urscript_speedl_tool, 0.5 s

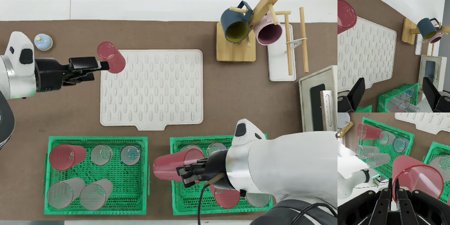R 41 549 -82, -57 81 -14, 76 59 28, 7. L -175 588 175, 70 66 26, 66 -74 11, 87. Camera 879, 2 99 11, 100 -2 0

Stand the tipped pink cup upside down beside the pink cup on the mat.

speedl(in_tool([0.102, 0.010, 0.001, 0.47, 0.10, 0.10]), a=5) # right
rq_move(255) # right
speedl(in_tool([-0.070, 0.008, -0.008, -0.47, 0.04, -0.09]), a=5) # left
rq_move(1) # left
